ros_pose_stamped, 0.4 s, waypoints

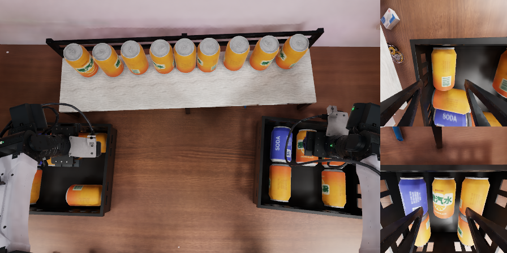R 390 -373 113, 15 -2 -99, -9 -100 1, 78. L 384 335 106, 17 -15 -97, -98 -1 -18, 75. Camera 297 -4 849, 19 2 -98, 1 -100 -1
right_pose: {position: {x: 0.3900, y: -0.3726, z: 0.1127}, orientation: {x: 0.996, y: -0.046, z: 0.075, w: 0.009}}
right_gripper: {position: 0.0782}
left_pose: {position: {x: 0.3844, y: 0.3346, z: 0.1062}, orientation: {x: -0.700, y: 0.705, z: -0.115, w: 0.010}}
left_gripper: {position: 0.0751}

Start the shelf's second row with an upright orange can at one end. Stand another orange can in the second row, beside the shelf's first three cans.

right_pose: {position: {x: 0.3996, y: -0.3738, z: 0.0410}, orientation: {x: 0.996, y: -0.052, z: 0.066, w: 0.003}}
right_gripper: {position: 0.0792}
left_pose: {position: {x: 0.3936, y: 0.3212, z: 0.0400}, orientation: {x: -0.700, y: 0.707, z: -0.104, w: 0.010}}
left_gripper: {position: 0.0745}
